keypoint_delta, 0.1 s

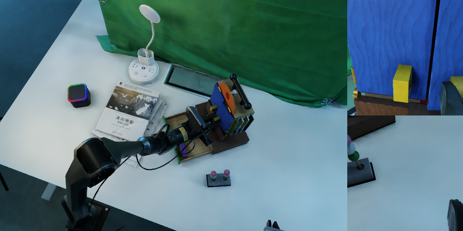R 292 858 34, 21 60 77, 97 0 -26, 12. L 148 865 381, 87 18 47, 47 1 -88, 12. Camera 1020, 0 91 42, 100 0 0

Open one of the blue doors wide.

R500500500504500499495500501 L505499478480501538478502524
